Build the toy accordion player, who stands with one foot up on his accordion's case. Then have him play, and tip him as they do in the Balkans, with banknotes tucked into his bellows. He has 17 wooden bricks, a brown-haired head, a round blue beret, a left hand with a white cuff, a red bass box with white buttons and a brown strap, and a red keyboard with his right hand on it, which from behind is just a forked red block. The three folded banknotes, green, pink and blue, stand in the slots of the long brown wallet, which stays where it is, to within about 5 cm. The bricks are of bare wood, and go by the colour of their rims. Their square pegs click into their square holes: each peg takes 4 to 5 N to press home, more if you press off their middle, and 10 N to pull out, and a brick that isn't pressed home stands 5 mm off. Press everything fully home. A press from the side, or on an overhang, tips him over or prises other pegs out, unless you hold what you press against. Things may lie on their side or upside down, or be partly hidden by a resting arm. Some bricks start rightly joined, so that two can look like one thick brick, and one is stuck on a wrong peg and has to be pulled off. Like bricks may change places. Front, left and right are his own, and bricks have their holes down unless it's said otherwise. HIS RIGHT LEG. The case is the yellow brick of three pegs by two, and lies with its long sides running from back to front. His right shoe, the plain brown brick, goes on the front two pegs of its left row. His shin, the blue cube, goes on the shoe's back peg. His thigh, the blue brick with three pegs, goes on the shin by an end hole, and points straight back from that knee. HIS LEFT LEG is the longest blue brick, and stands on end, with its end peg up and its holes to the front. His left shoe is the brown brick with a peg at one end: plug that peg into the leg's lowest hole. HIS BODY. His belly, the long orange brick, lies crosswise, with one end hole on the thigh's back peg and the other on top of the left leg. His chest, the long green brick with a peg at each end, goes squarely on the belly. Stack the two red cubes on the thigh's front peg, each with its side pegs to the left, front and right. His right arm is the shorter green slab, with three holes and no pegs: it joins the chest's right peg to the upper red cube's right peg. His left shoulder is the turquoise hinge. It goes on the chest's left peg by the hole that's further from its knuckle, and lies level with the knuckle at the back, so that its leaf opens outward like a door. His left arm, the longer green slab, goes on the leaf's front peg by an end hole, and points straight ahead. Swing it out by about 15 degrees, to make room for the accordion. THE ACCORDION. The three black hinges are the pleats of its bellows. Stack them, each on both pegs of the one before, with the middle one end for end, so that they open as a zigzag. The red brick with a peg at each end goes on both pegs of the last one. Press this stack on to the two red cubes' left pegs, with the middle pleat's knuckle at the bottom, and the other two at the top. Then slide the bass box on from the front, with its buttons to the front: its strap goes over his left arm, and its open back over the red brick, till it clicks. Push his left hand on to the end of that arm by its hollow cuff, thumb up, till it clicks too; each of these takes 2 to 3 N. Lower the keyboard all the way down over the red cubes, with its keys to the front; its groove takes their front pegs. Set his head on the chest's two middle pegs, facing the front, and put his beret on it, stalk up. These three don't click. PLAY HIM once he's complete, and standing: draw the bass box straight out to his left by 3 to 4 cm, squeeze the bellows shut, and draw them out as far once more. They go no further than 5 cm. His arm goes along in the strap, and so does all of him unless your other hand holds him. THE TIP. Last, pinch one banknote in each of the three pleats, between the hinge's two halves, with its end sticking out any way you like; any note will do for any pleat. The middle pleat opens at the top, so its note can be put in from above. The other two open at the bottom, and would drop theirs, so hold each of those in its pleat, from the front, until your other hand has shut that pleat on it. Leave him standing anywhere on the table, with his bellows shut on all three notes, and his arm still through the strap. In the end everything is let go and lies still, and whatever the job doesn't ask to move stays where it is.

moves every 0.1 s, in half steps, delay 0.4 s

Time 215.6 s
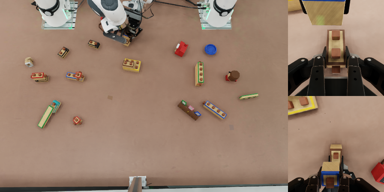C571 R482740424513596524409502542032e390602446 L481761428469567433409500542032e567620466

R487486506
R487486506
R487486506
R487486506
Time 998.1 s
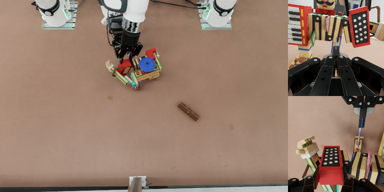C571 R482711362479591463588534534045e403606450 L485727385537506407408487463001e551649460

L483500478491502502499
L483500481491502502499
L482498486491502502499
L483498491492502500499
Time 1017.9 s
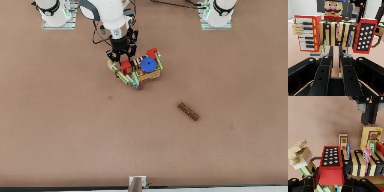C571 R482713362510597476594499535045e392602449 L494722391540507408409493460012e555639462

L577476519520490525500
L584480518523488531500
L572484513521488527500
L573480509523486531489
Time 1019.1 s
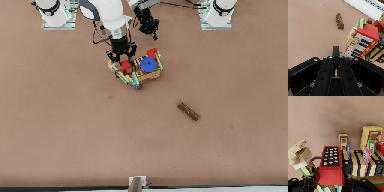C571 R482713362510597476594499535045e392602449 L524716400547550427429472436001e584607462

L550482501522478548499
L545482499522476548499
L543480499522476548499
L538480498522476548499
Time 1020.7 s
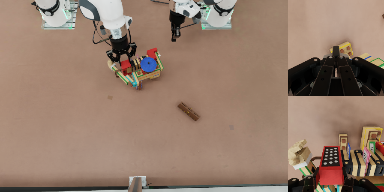C571 R482713362510597476594499535045e392602449 L544714394496597478509478403001e631594470

L450512451515484535499e455500457
L446518455512488525499
L445522458505494514499
L445520460501500507499
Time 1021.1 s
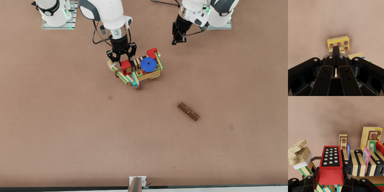C571 R482713362510597476594499535045e392602449 L543714390480597486525491404001e633595469

L445514463
L451510466498504504499
L459504470497506503499
L463502471497506503499
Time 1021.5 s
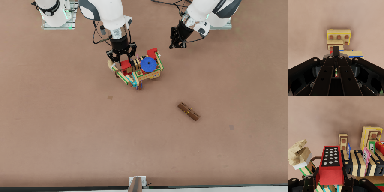C571 R482713362510597476594499535045e392602449 L538717386467594490536503407001e628595465

L465502473499508501499
L463502474496508501499
L462504475496508501499
L463502477496508501499
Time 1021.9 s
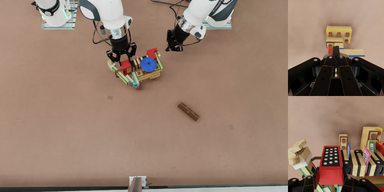C571 R482713362510597476594499535045e392602449 L535719384466594491537504407001e623595462

L467500479497508500499
L473498479497508500499
L477496480496508501499
L478494482496508501499
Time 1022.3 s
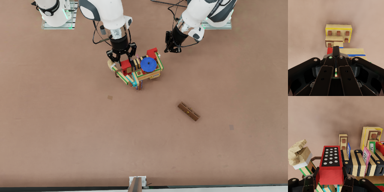C571 R482713362510597476594499535045e392602449 L533720383466594491537505407001e621595461

L478494485496508501499
L478494485496508501499
L478494485496508501499
L478494485496508501499
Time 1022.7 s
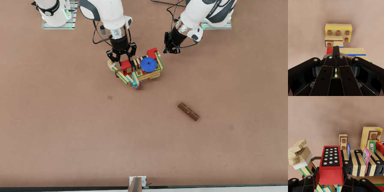C571 R482713362510597476594499535045e392602449 L532721383466594491537504407001e620595460

L478494485496508501499
L481496485499506501499
L485498487
L492502491
L497502497
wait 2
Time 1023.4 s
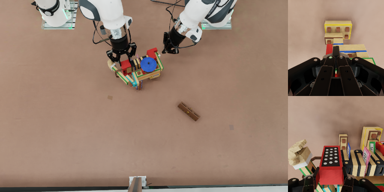C571 R482713362510597476594499535045e392602449 L530720381465593491534503406001e619595460

hold
hold
L494498500
R499500499 L492498500
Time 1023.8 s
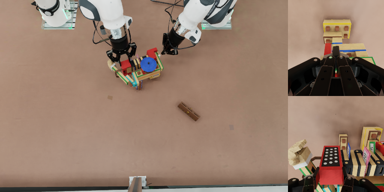C571 R482713362510597476594499535045e392602449 L530720381466593491534503406001e617596459

L487498498
R500500500 L486500496
R507500502 L486500496
R511498503 L489500497501500499499
R515498505 L490500498
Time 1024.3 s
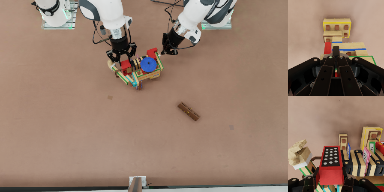C571 R482713362510597476594499535045e392602449 L529720380465593490534503406001e617596459

R522496507 L492498500500500500499
R524496508 L492496500
R528496507499500499490 L489496499
R529494509 L487494498
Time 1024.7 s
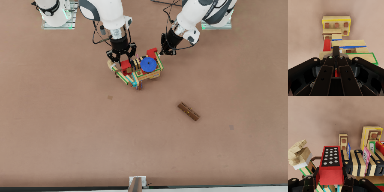C571 R482713362510597476594499535045e392602449 L527720379465593490533502406001e616596458

R532494509 L486492496
R532494509 L487492498
R532494509 L487494498
R532494509 L487494498
R532494509 L487494498
R527494506 L490496498
R522496504 L494498500
R517496504 L499500501
R513498502499500501490 L501502504
R510498502 L503502503
R508498500 L504504504501498499499
R508498500 L504504504
R508498500 L504504504
R508498500 L504504504
R508498500 L504504504
R508498500 L504502504
R508498500 L504502504
R508498500 L504502504
R508498500 L504502504
R508498500 L504502504
R507500499 L504500504
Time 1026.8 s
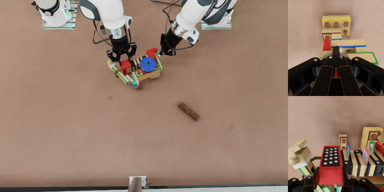C571 R482714363510597476593499536045e392602449 L527720379465593490533502406001e615596458

R507500499 L503500503
R507500499 L503500503
R507500499 L503500503
R507500499 L503500503
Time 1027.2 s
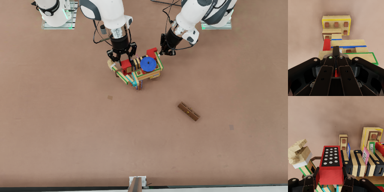C571 R483713363509597476594500535045e392602449 L527720379465593490533503406001e615596458

R506500497 L503500503
R506502497 L503500503
R506502497 L503500503
R506502497 L503500503
R504502496
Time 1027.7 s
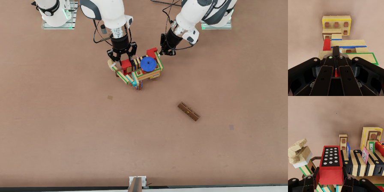C571 R483713363509597476594500535045e392602449 L527720380465593490534503406001e615596458

R504502496
R504502496
R504502496
R504502496
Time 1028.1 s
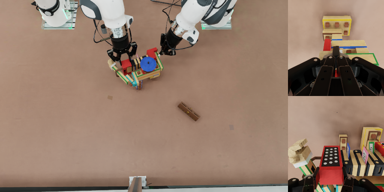C571 R483713363509597476594500535045e392602449 L527720380466593491534503406001e615596458

R503502497
R503502497
hold
hold
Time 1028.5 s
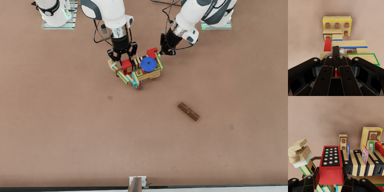C571 R483713363509597476594500535045e392602449 L527720380466594491534503406001e615596458

R501502499501500499514
R501502499501500499512
R501502499501500499512
R501504499501500499506
R494506500
R493508501
R493508501
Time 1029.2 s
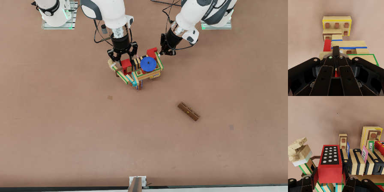C571 R484713363510596475594500535057e392602449 L527720380466594491534503406001e615596458

R493506501
R493506501
R493506501
R493506501
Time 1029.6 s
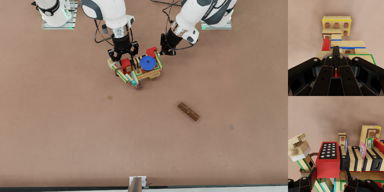C571 R484713362510596475594500535057e392602449 L527720380466593490534503406001e615596458

R491486505 L519498507
R488466511 L536496513
R486438521 L558484523
R483412529500502500500 L571472530
R478404536 L569466532
R472400558486500496500 L565434533
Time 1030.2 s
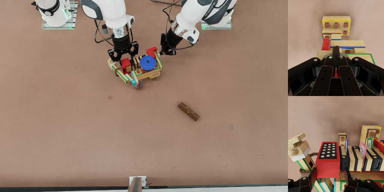C571 R485712362510596475594500535057e392602449 L528720380466594490534502406001e618596459

R467402573475500493500 L559406533
R463424587468500491500 L544396528
R460446593469498490500 L534404523
R459466583472496490500 L523426520
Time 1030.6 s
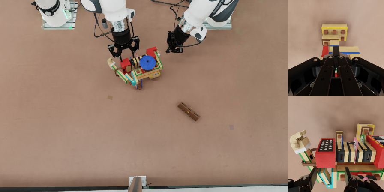C571 R486701364512596473594498534057e387600452 L538716382467594489534501406001e627595464

R459482556482496492500 L513460515
R461488541486496494500 L508474512
R465490529487496495500 L505480509
R469490525486498496500 L507480507
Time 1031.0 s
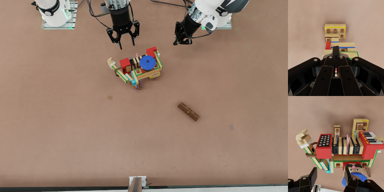C571 R486690374515589458594500533057e377596458 L544701385465593489534502406001e639595472

R470490527489498497500 L505476506
R472492523492498497500 L504478504e499500514
R471492516493498498500 L503478503e498500513
R468494510 L500476503
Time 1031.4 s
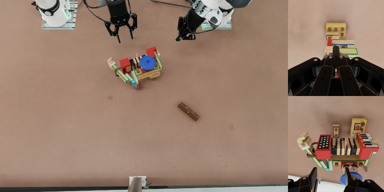C571 R485688379518586452594499534057e371595461 L545698386465593489534502406001e643596476

R469496507 L498476504
R470496506 L497474503
R470496506 L496478501
R470496506 L496484501
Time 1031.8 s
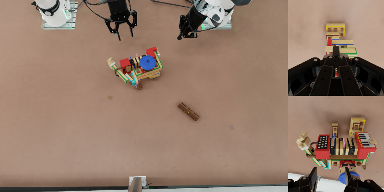C571 R485688381519585450594499534057e370595462 L547695386466593489534501406001e644597478

R470496506 L493488501
R470496506 L493492501
R474496507 L493492501
R480498508 L493492501
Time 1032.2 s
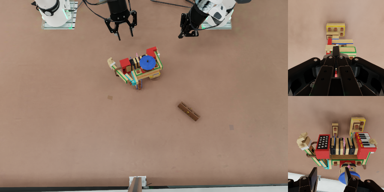C571 R485688381519585450594499534057e369595462 L547693386466593489534501406001e645597479

R488498505 L493492501
R497500503 L493492501
L492492500
L492494500
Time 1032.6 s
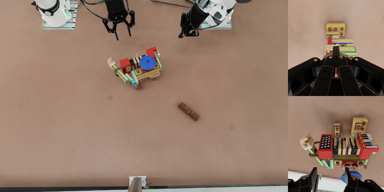C571 R482687381519584449594500535057e367595463 L547693387466593489534501406001e645597479

L493498498
L494502500
L494504500
L494504500
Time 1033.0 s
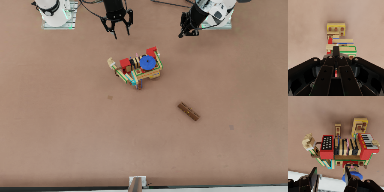C571 R481687382520584449594499535057e366594464 L547692387466593490534502406001e645597480

L494504500
L494504500
L494504500
L494504500
L494504500
L494504500
L496504498
L496504498
L497504497
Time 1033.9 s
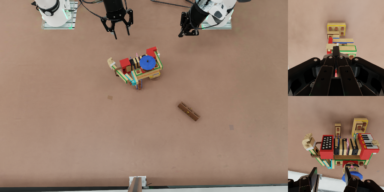C571 R481687382520584449594499535057e366594464 L547692387466593490534502406001e645597480

L497502497
L497500497
L497498497
L497498497
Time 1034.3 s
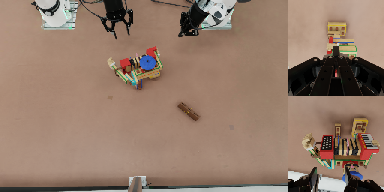C571 R481687382520584449594499535057e366594464 L547692387466593490534503406001e645597479

hold
hold
hold
hold
hold
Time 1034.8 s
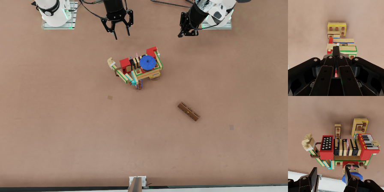C571 R481688382520584449594499535057e366594464 L547692387466593490534503406001e645597479

hold
hold
hold
hold
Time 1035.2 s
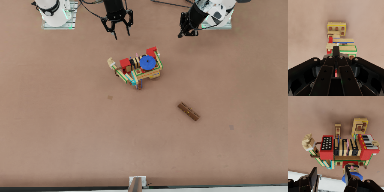C571 R481688382520584449594499535057e366594464 L546692387466594490534503406001e645597479

hold
hold
hold
hold
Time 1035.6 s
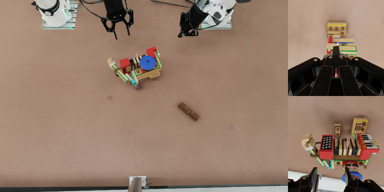C571 R481687381520584449594499535057e366594464 L546692387466594490534503406001e645597479

hold
hold
hold
hold
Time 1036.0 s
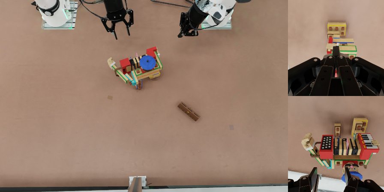C571 R481687381520584449594499535057e366594464 L546692387466594490534503406001e645597479

done
